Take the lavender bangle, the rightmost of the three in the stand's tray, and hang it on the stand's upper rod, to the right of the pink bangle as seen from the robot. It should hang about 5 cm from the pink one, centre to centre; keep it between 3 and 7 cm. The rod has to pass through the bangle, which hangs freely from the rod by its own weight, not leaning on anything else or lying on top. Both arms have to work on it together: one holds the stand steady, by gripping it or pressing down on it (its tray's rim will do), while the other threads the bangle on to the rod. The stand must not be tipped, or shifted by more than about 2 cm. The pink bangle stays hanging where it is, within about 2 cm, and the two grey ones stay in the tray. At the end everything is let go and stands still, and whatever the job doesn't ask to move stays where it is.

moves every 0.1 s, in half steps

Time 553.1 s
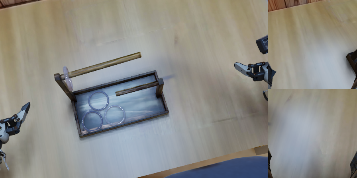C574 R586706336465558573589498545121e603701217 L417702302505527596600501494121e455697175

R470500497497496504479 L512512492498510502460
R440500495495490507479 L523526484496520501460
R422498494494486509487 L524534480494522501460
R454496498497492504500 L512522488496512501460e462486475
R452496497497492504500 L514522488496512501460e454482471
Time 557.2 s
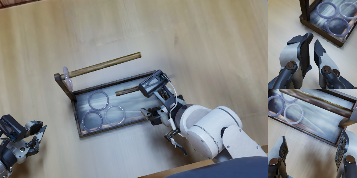C574 R514717301453577544577512563074e598701226 L438725287557543570578500437001e412671169

R460544464495498485500
R454546473494498489500
R451552481492498488500
R454550485492498488500
R452548495492498488500e462496532
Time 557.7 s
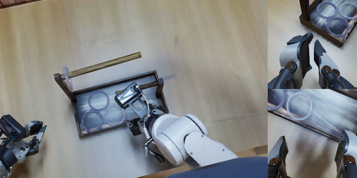C574 R504730296462584538577506563074e590702230 L438725287557543570578500437001e412671169

R449550503492496488500e456494539
R456542508496496489500
R457538512496498489500
R461534515494498491500
R465528514495498493500
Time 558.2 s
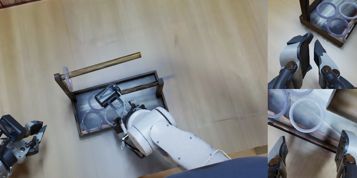C574 R494741298470590532576502564074e579700237 L438725287557543570578500437001e412671169

R476518510
R480514509499498496500e483490523
R484516509497498495500e485490526
R486512512
R486510508498498498500
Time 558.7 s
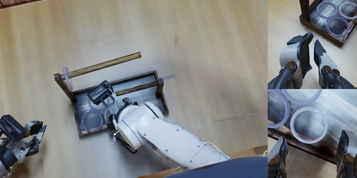C574 R490745300473591530576501565074e575698242 L438725287557543570578500437001e412671169

R487508504
R489508504498498498500
R489508504
R489508504
R491506502500500498500e497492518
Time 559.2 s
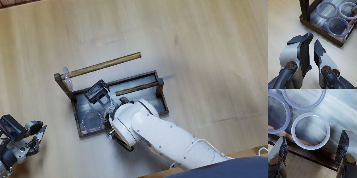C574 R488747301474592529575501566074e572697243 L438725287557543570578500437001e412671169

R496502501e501492516
R499498506
hold
hold
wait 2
R500512500493500495500
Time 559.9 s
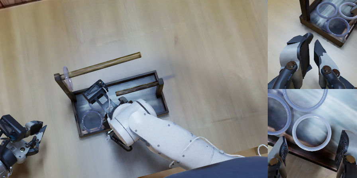C574 R487748301475593528575500566074e571696245 L438725287557543570578500437001e412671169

R500522498486500489500
R498520500486500489500
R496514501491500492500
R498512500493500493500
R500512500493500495500e490486521
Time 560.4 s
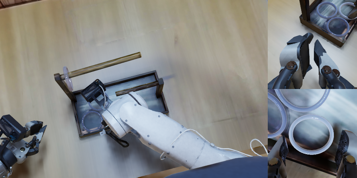C574 R487753301483597519575500566074e566693248 L438725287557543570578500437001e412671169

R498510500494500497500e496488520
R503510507
R505512505
R504510501
R502506498500500498481
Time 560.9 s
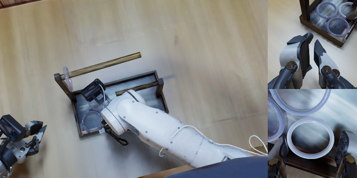C574 R488755302484597518575500566071e566692251 L438725287557543570578500437001e412671169

R500504498500500500481
R500502498500500500487
R500502498498500500487
R502502498498500500487
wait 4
R500480500509500508490 L514510503495502505500
R499458504519500516490 L529520507488502510500
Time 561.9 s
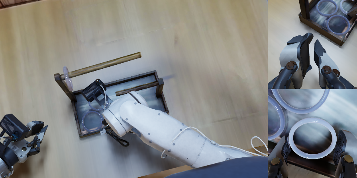C574 R488752302481596522575500566068e568693249 L439727287556547569578500437001e412672170

R506446499518502522490 L539518509486500510500
R516446491512504523490 L539516509488500510500e493500517
R527444485504510525490 L539518509488502512500e494502521
R535442478499514528490 L537520509486504512500
R527462487499510518490e555506490 L525508507493502505500
